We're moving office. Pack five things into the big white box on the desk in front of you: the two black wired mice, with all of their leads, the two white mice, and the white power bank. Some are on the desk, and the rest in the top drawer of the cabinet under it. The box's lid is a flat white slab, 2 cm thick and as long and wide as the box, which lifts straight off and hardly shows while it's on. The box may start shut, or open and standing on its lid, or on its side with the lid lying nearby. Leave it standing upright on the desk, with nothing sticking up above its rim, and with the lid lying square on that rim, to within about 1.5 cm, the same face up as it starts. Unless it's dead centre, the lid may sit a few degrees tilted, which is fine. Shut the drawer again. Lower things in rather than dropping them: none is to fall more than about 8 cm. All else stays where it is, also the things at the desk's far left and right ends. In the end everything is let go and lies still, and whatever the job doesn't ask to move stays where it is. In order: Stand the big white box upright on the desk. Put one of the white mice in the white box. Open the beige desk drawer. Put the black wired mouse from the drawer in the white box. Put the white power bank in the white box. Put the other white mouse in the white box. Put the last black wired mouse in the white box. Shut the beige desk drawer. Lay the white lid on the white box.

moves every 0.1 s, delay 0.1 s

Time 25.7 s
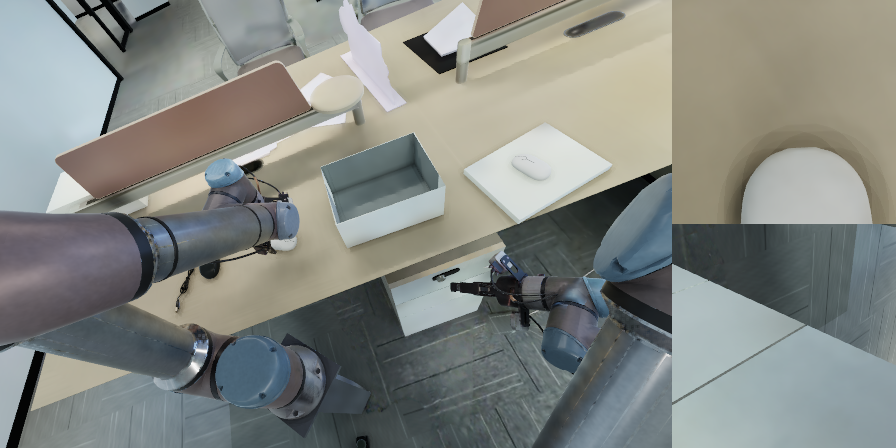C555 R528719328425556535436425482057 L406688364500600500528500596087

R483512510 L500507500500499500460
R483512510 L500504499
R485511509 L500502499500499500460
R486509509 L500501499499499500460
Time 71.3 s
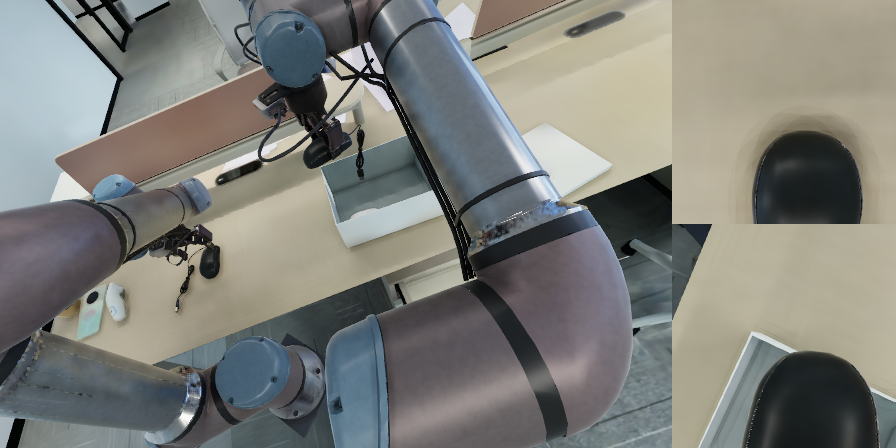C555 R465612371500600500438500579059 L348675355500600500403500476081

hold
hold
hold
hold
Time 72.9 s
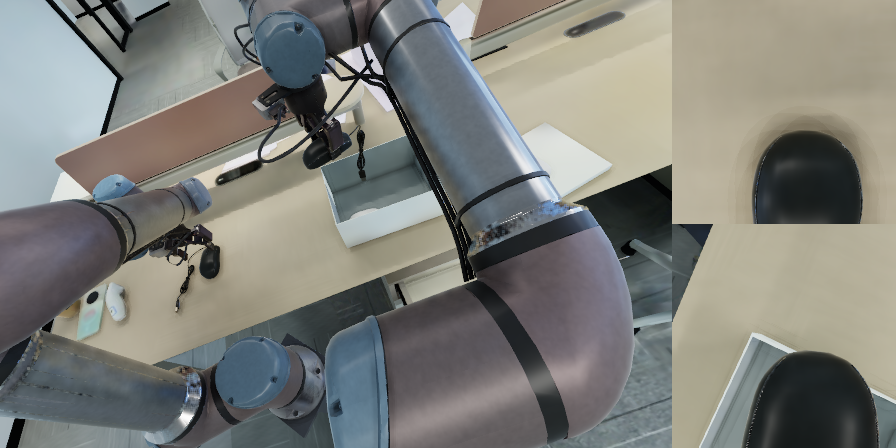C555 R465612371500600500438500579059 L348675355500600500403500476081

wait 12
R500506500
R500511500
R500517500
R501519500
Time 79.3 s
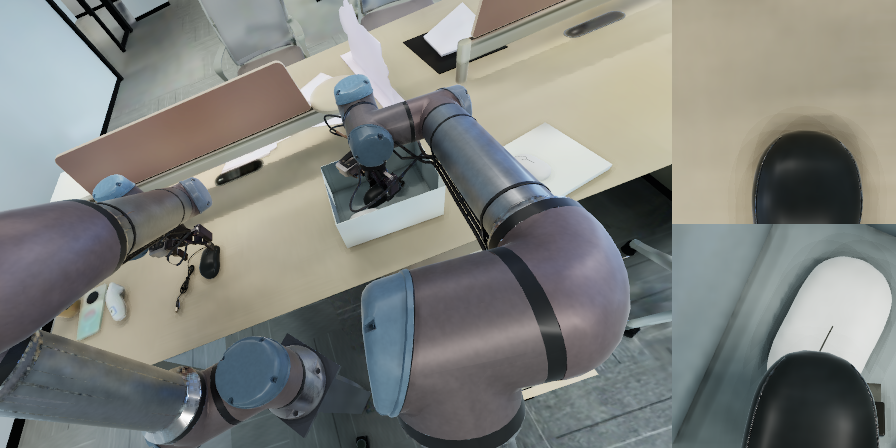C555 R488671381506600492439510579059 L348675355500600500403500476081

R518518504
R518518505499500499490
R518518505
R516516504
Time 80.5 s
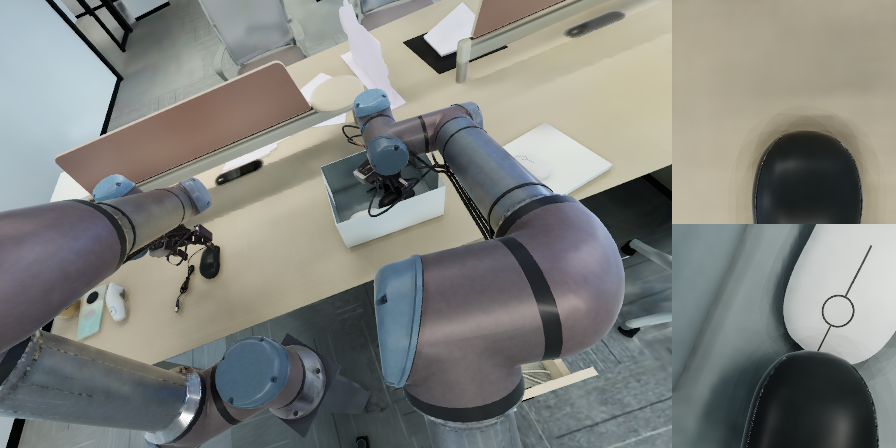C555 R496682383507599490439512578063 L348675355500600500403500476081

R500502499500500500509
hold
hold
hold
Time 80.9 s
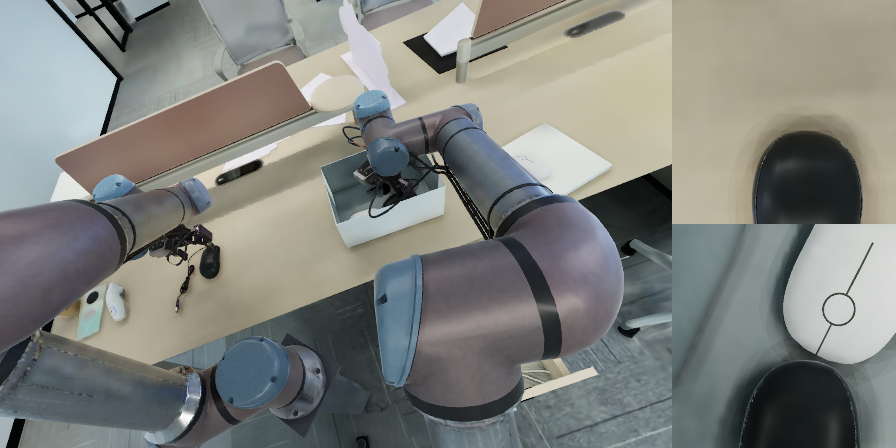C555 R496683383507599490439512578073 L348675355500600500403500476081

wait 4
R500493501
R500487501
R500481501
R500477501
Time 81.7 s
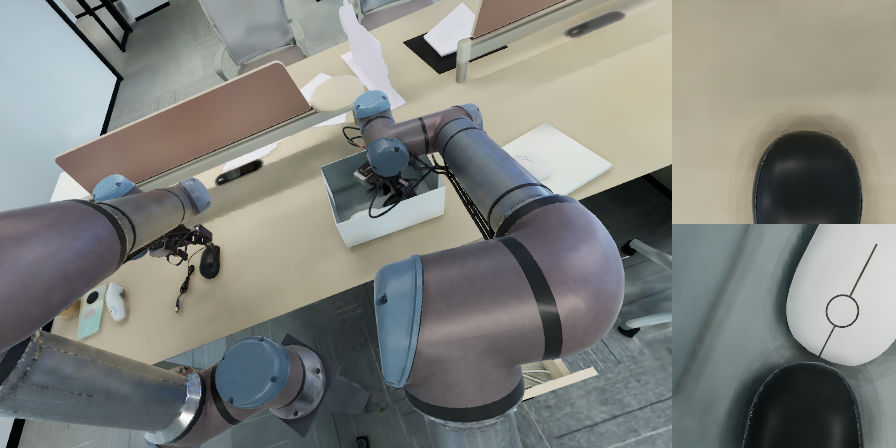C555 R496682383507599490439512578073 L348675355500600500403500476081

R500475501
R500474501
R500474501
R500476501
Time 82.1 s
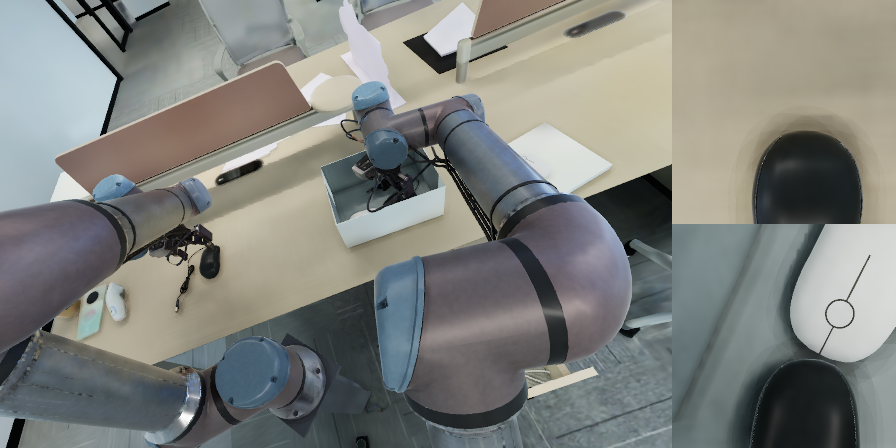C555 R496676383507599490439512578073 L348675355500600500403500476081

R500482501
R500488500
R500493500
R500496500
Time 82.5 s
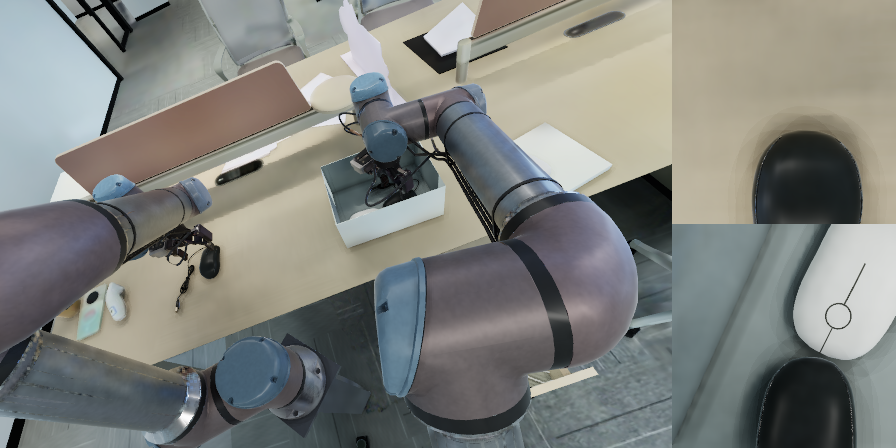C555 R496672383507599490439512578073 L348675355500600500403500476081

R500498501
hold
hold
hold
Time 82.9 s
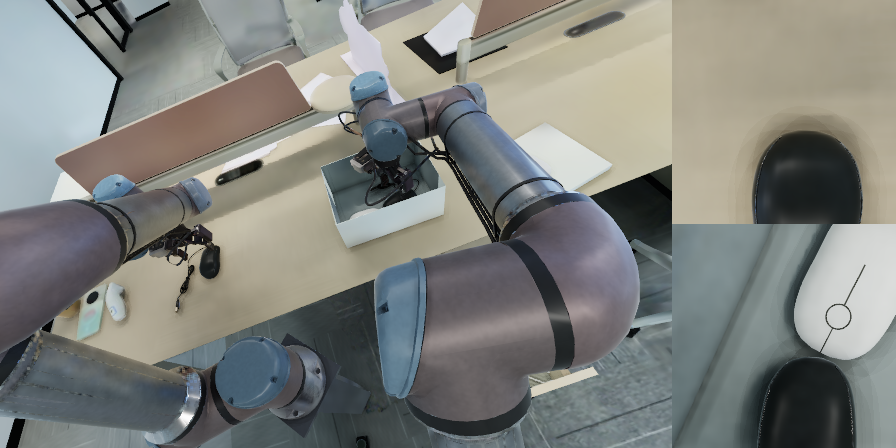C555 R496672383507599490439512578073 L348675355500600500403500476081

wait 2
R500495500
R500490499
R500484499
R500480499
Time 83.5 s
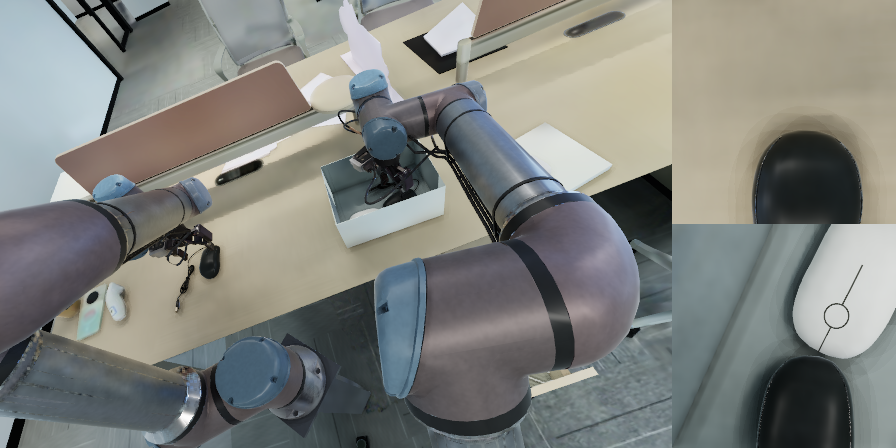C555 R496670383507599490439512578073 L348675355500600500403500476081

R500477500
R500476500
R500476500
R500475500
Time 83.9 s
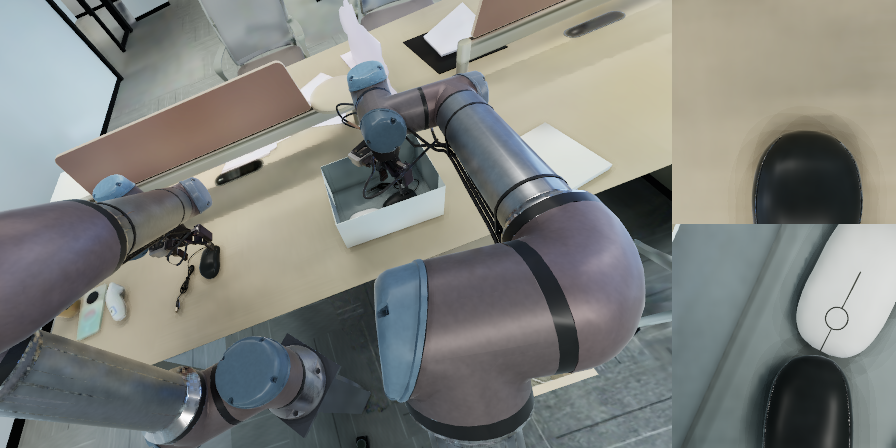C555 R496665383507599490439512578073 L348675355500600500403500476081

R500475500
R500475500
R500475500
R500476500
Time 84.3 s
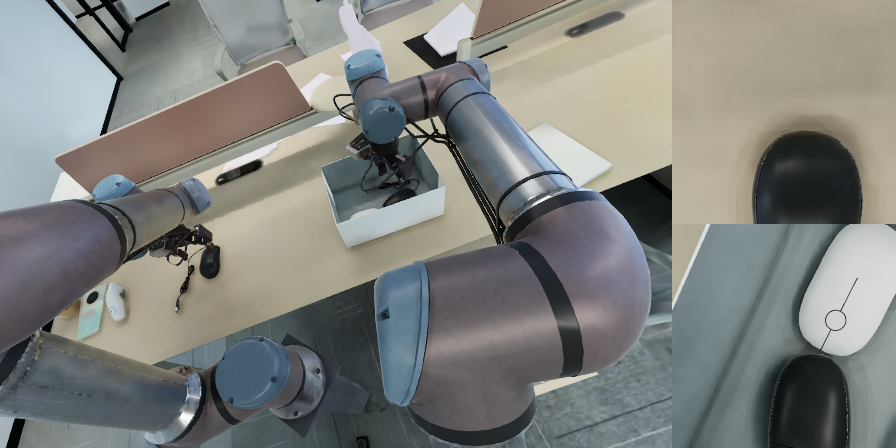C555 R496659383507599490439512578073 L348675355500600500403500476081

R500476500
R500476500
R500475500
R500475500
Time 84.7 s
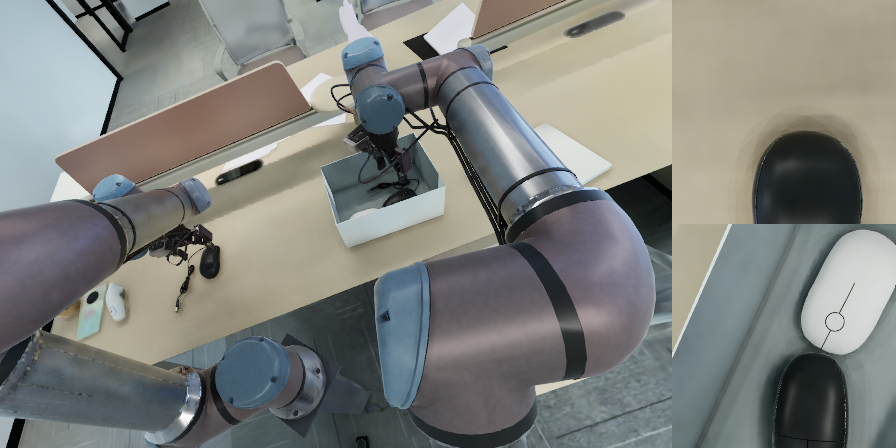C555 R496654383507599490439512578073 L348675355500600500403500476081

R500475500
R500475500
R500475500500500500505
R500475500500500500505
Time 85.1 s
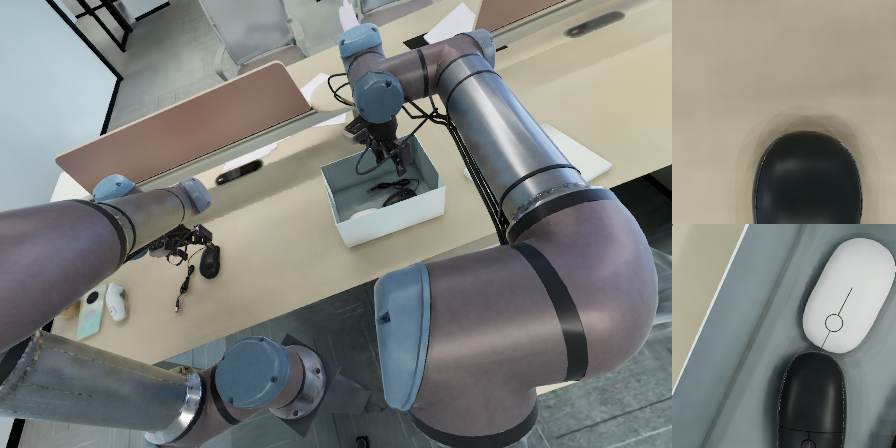C555 R496648383507599490439512578073 L348675355500600500403500476081

R500475500500499500506
R500476499500499500506
R500479499500491500500
R500482499500483500500
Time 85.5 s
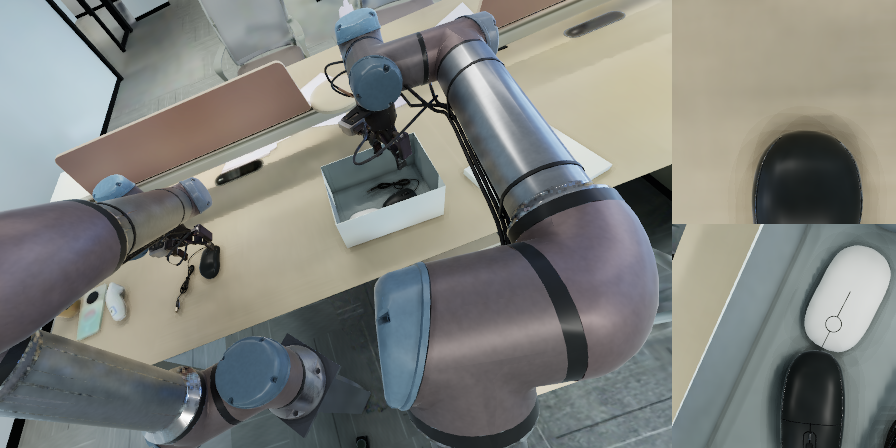C555 R496642383508599490438512578078 L348675355500600500403500476081

R500484500500476500500
R499484500500471500500
R499485500500468500500
R499485500500467500500
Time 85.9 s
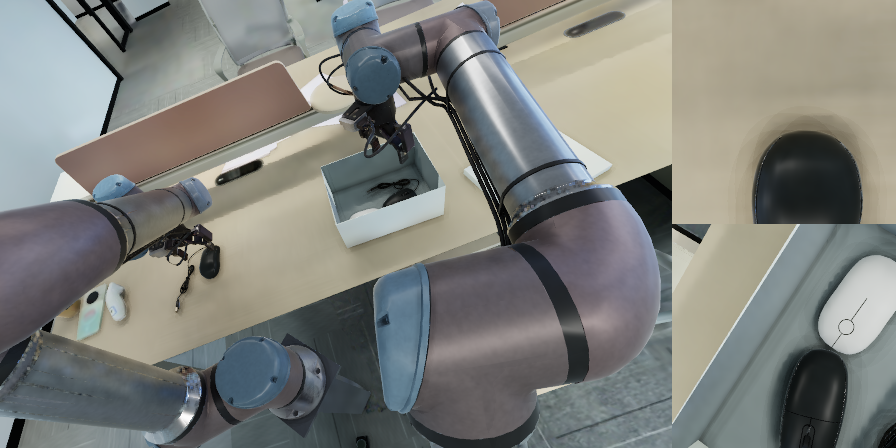C555 R497639384509599492424512564078 L348675355500600500403500476081

R499485500500467500500
R499485500500467500500
R499485500500467500500
R499486500500467500500
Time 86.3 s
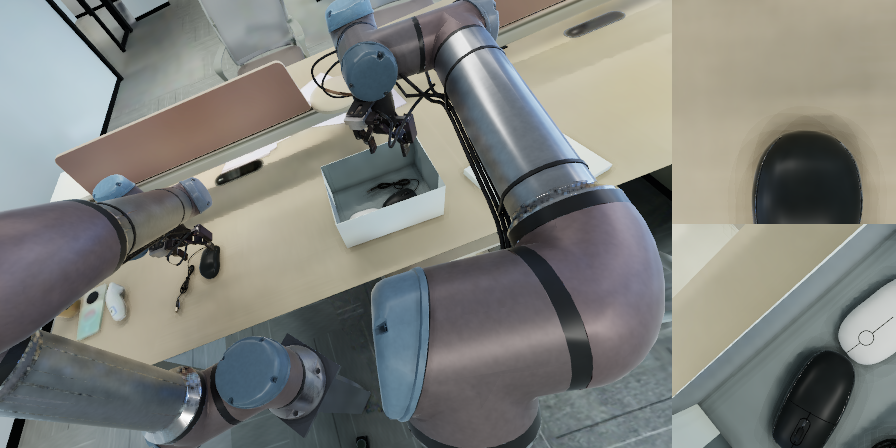C555 R497635384511599495410512541078 L348675355500600500403500476081

R498486500500466500500
R498487499500466500500
R498487499500466500500
R499487499500466500500
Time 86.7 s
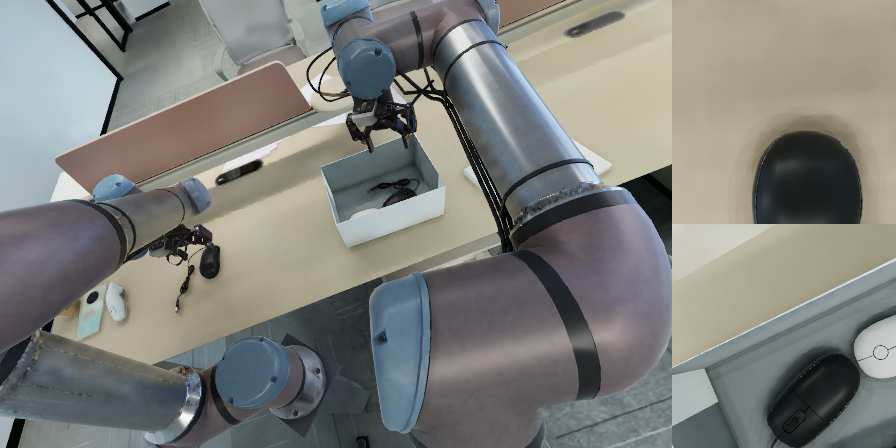C555 R497632384512599498402512514078 L348675355500600500403500476081

R499487499500467500500
R499486499500467500500
R499486500500467500500
R498486500500467500500
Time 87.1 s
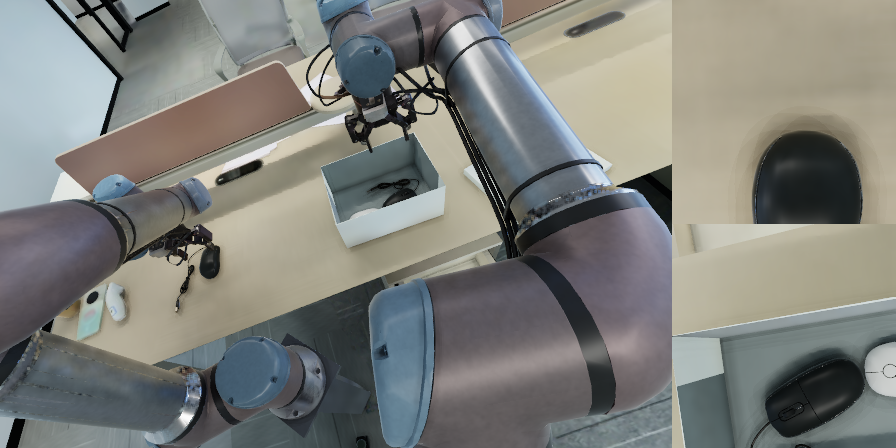C555 R497629384512599501402512487078 L348675355500600500403500476081

R498487500500466500500
R498487499500466500500
R499490499500474500500
R499493499500483500500
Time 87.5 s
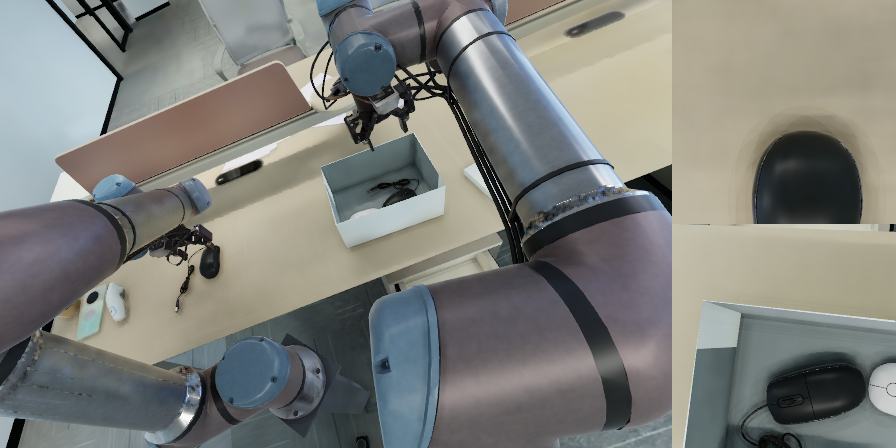C555 R497625384511599504409512460078 L348675355500600500403500476081

R499496499500490500500
R499498499500495500500
hold
hold
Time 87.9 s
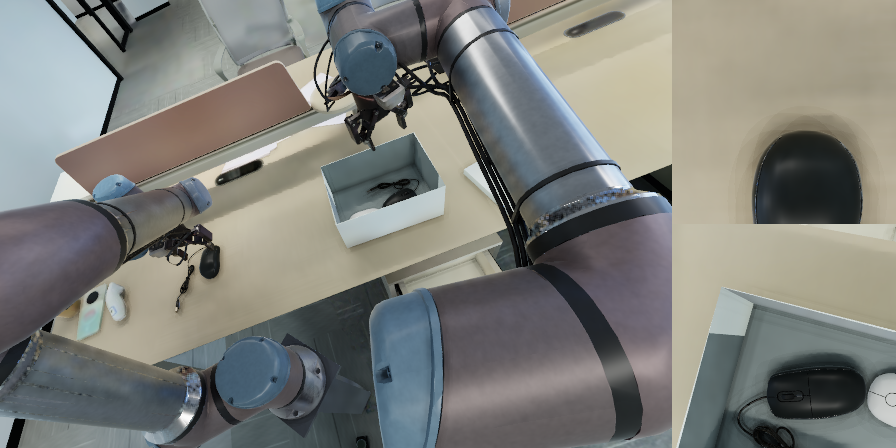C555 R497624384511599505413512453078 L348675355500600500403500476081

hold
hold
hold
R501502499
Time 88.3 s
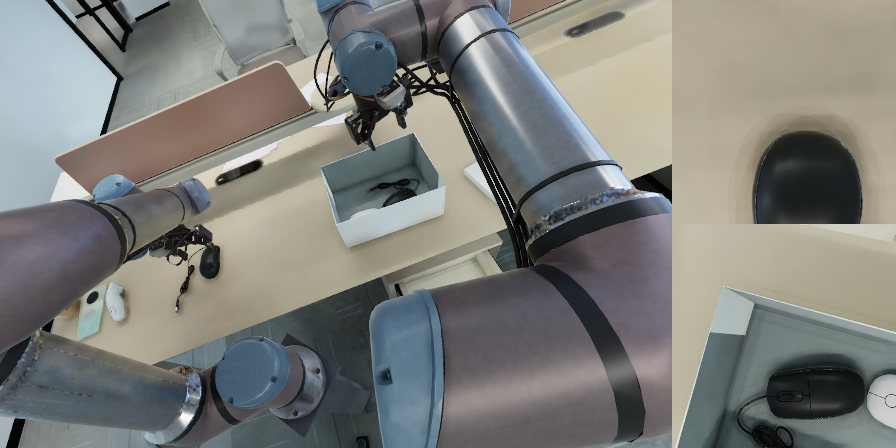C555 R496624384511599505413512452078 L348675355500600500403500476081

R506505495498498500500
R513510490496495499500
R522516482493490499500
R532523474490486499500
R540529464488482499500
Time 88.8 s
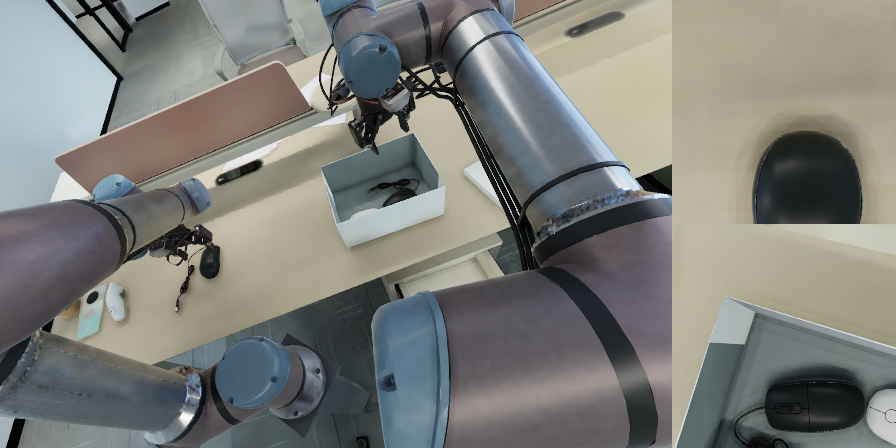C555 R500627381511599502416511447078 L348675355500600500403500476081

R547535454485478499500
R552540444483475500500
R556545433480472502500
R558548423478470504500
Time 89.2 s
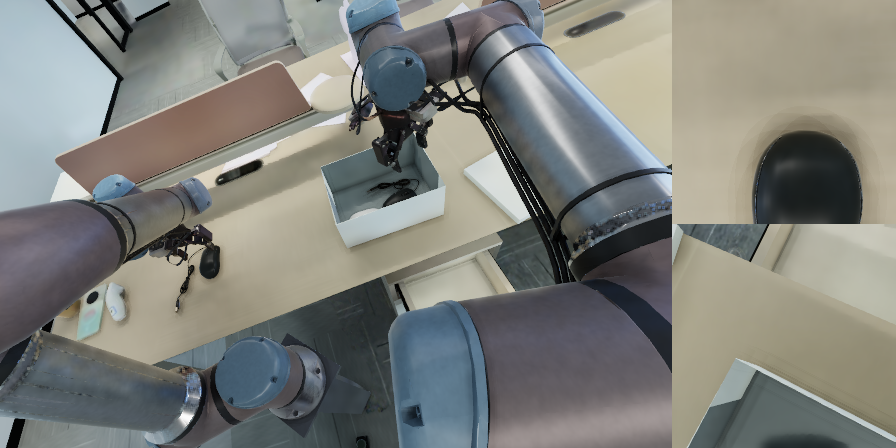C555 R511636369512599492428503431078 L348675355500600500403500476081

R559550413477469506500
R558551403476467508500
R555551395476467511500
R550550389476467513500
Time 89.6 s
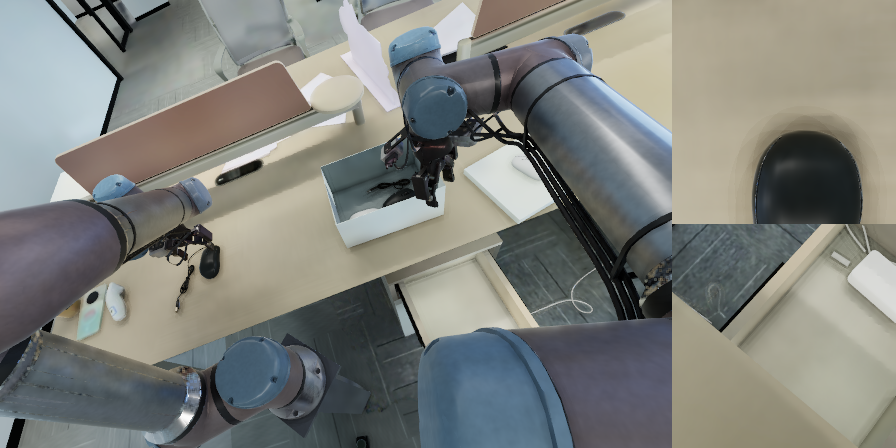C555 R524648348511596476449485415078 L348675355500600500403500476081

R537538413482475511500
R533537410482476513500
R529536407482476514500
R527537399481475516500
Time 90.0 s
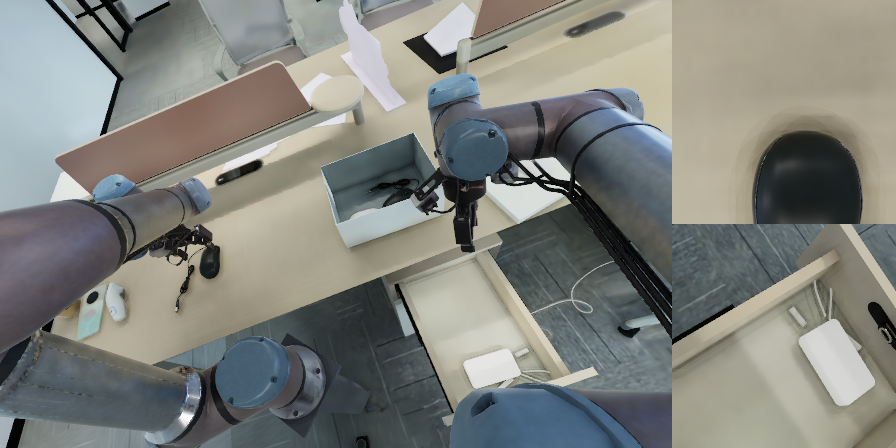C555 R534658325509592462472466410078 L348675355500600500403500476081

R524536394481475518500
R520534394482476519500
R515531399484478519500
R511527408486481518500
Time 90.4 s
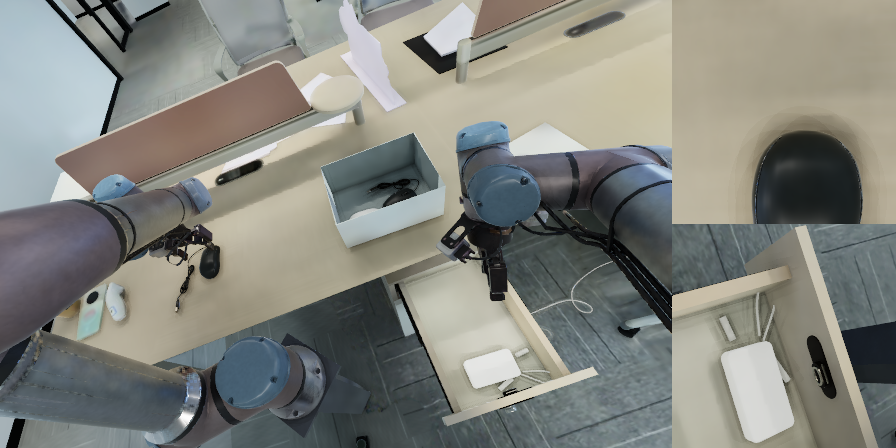C555 R539666299505586450497450414078 L348675355500600500403500476081

R507522420488484516500
R505517435490487513500
R503512453493491510500
R502508470495494506500
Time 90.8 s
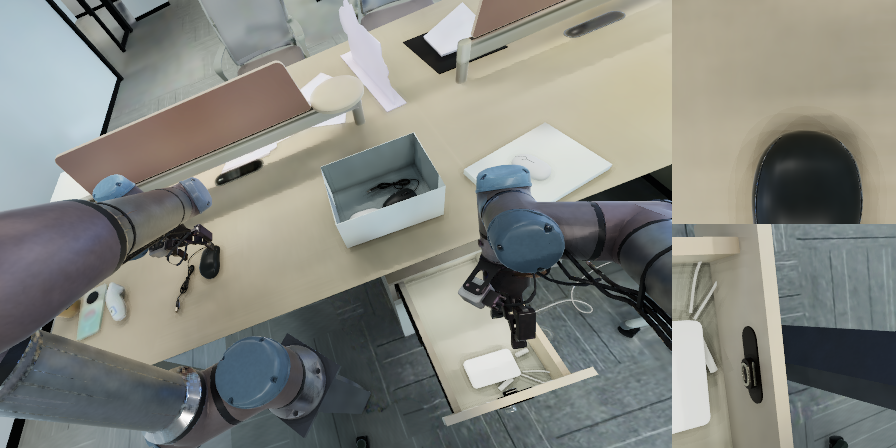C555 R540671281501581442515442420078 L348675355500600500403500476081

R501504483497497503500
R501502491
R501501496
R501500498
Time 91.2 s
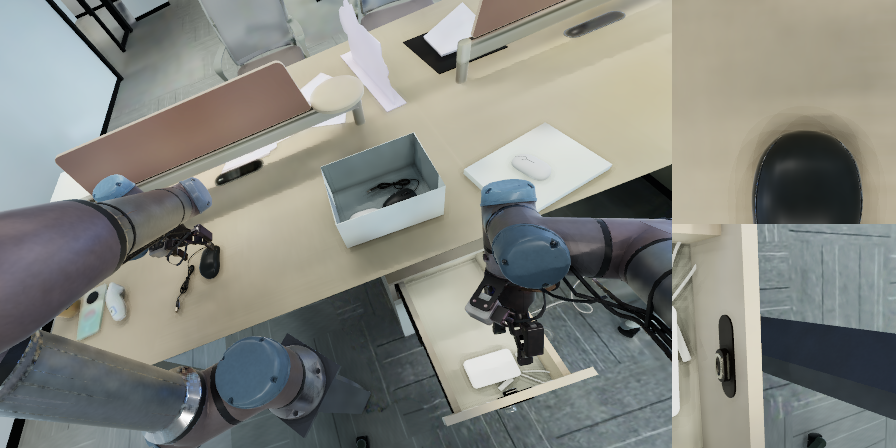C555 R540672277500580440519441421078 L348675355500600500403500476081

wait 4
R501507502
R501525506
R502551510
R502578510
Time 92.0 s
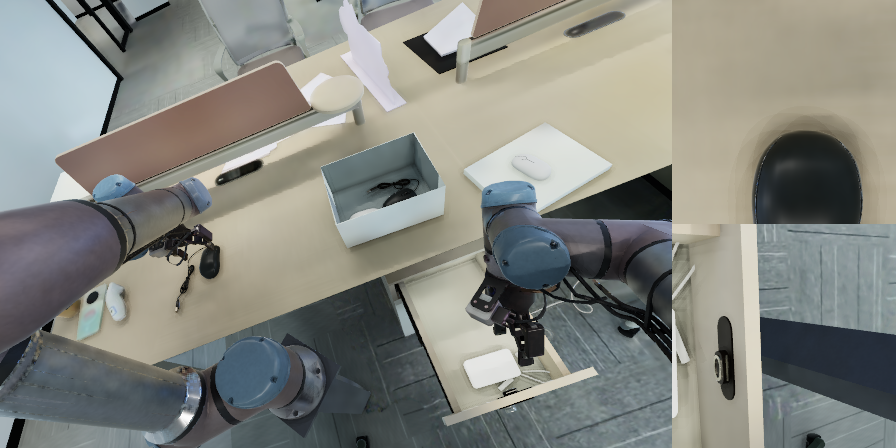C555 R541676277500580440519441422078 L348675355500600500403500476081

R501601508
R500614502
R499615496
R498604490
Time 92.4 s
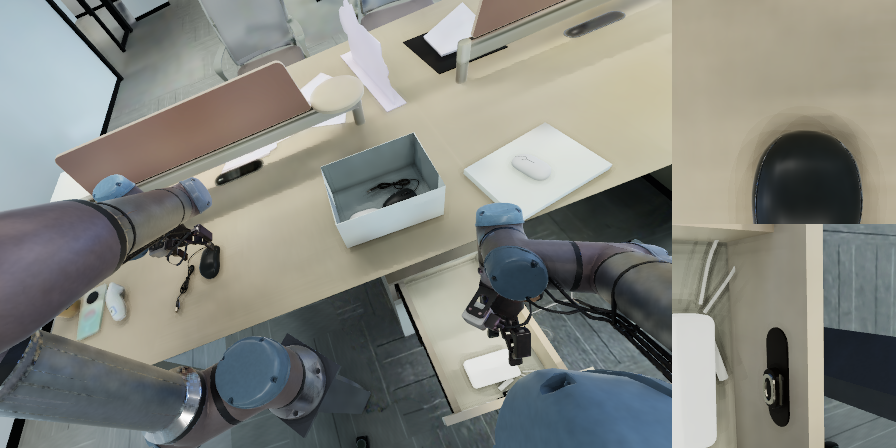C555 R541700279500580440519441422078 L348675355500600500403500476081

R497582489
R498555491
R498532494
R499517496
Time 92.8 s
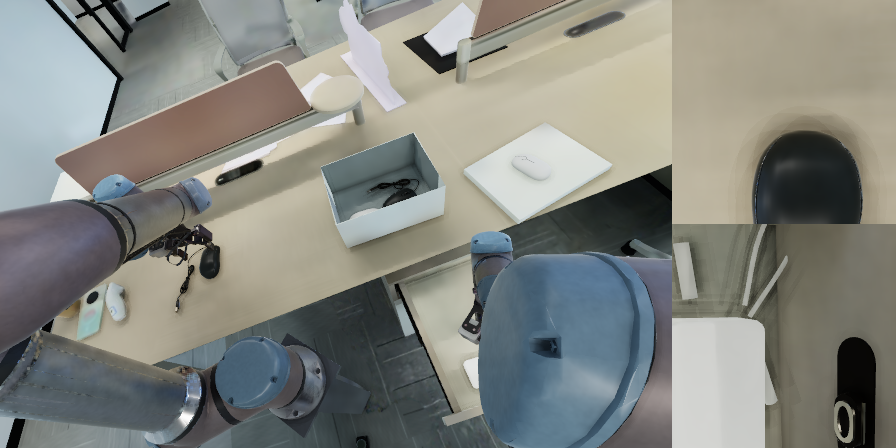C555 R541718277500580440518441422078 L348675355500600500403500476081

R499508498
R499504499
R499502499
hold
